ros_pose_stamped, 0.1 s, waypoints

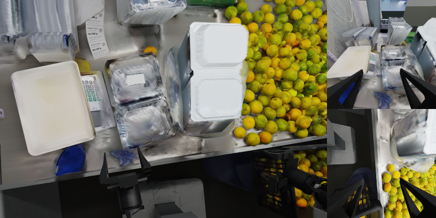R 318 -243 161, 35 34 -87, 93 0 37, 89. L 399 247 227, 95 11 -29, 12 -99 0, 90. Base. Camera 425 261 901, 14 -20 -97, -8 -98 20
right_pose: {position: {x: 0.3185, y: -0.2430, z: 0.1609}, orientation: {x: 0.663, y: 0.705, z: 0.251, w: 0.013}}
right_gripper: {position: 0.0889}
left_pose: {position: {x: 0.3990, y: 0.2471, z: 0.2270}, orientation: {x: -0.801, y: -0.047, z: -0.596, w: 0.036}}
left_gripper: {position: 0.0895}
base: {forward: 0.0000, left: 0.0000, turn_left: 0.000}

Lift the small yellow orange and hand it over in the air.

right_pose: {position: {x: 0.3190, y: -0.2438, z: 0.1612}, orientation: {x: 0.665, y: 0.704, z: 0.250, w: 0.018}}
left_pose: {position: {x: 0.3993, y: 0.2471, z: 0.2274}, orientation: {x: -0.798, y: -0.048, z: -0.599, w: 0.037}}
left_gripper: {position: 0.0894}
base: {forward: 0.0187, left: -0.0070, turn_left: 0.001}
